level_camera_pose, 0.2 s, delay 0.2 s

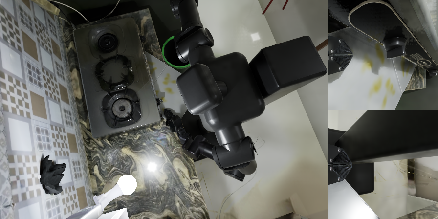R 259 1379 454, 21 75 -62, -95 2 -30, 0. L 11 1372 301, -44 49 75, 87 4 49, 0. Camera 1394, 0 97 22, 100 0 0
R565845364521575438405502470000 L503843325456549575587504549000

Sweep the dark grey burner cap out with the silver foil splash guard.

R559846370520576439405501470000 L505846325458551575588502548000
